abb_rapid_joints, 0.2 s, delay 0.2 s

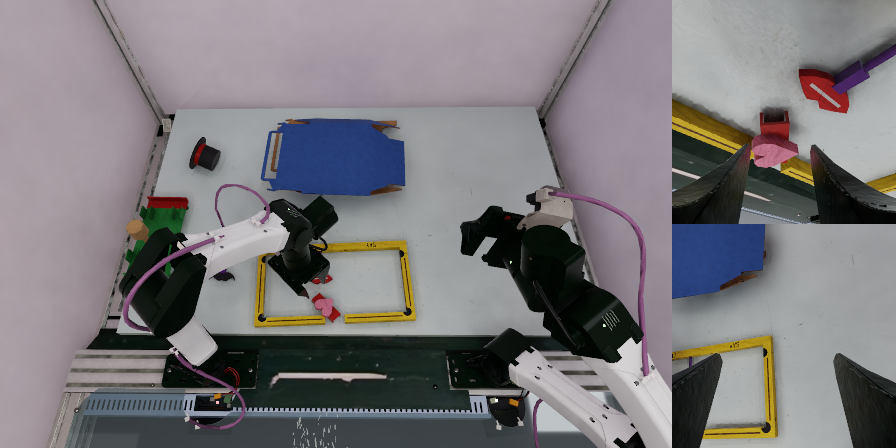R joints 35 30 52 -45 28 31, 199 -244 277, 94 9 -34, -3 -95 -31, 83. L joints -44 94 61 -56 -1 -89, 178 91 53, 1 0 -100, 70 -71 1, 45. Camera -163 11 941, 49 3 -87, 0 -100 -3
T_ROB_R: MoveAbsJ [34.9,29.9,51.9,-44.8,27.7,30.9], vmax, fine, tool0;
T_ROB_R: g_MoveTo 82.6;
T_ROB_L: MoveAbsJ [-44.2,94.0,60.9,-56.0,-0.9,-88.6], vmax, fine, tool0;
T_ROB_L: g_MoveTo 45.0;

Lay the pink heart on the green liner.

T_ROB_L: MoveAbsJ [-44.4,94.2,60.6,-56.0,-0.5,-88.4], vmax, fine, tool0;
T_ROB_L: g_MoveTo 46.3;
